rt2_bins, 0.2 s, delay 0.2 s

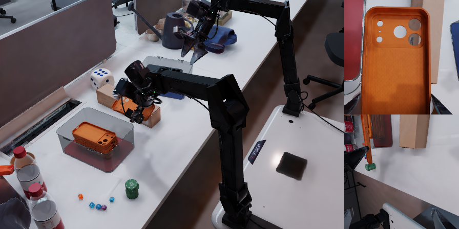R 383 -79 251, 12 69 -71, -1 -72 -70, 88. L 438 166 156, 50 -31 -81, 7 -92 39, 74. Camera -120 866 853, 40 -66 -63, -85 -52 0

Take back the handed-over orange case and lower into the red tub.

0 128 129 128 128 128 128 0 142 147 126 143 128 129 77
